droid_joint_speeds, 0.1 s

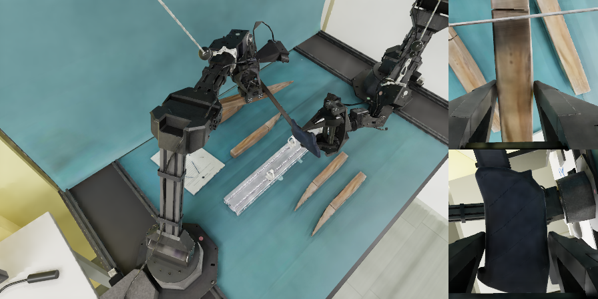R joints 17 16 36 49 -61 78, -8 34 179, 42 91 -2, -26 10 -96, 47. L joints 29 22 -14 -8 78 53, 214 33 158, -8 -14 -99, -92 38 2, 27. Camera -211 496 792, 42 -37 -83, -66 -75 0

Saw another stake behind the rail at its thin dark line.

[-0.31, -0.02, 0.02, -0.01, 0.01, 0.01, 0.95, 0.01, -0.04, 0.05, -0.02, -0.07, 0.07, 1.00]
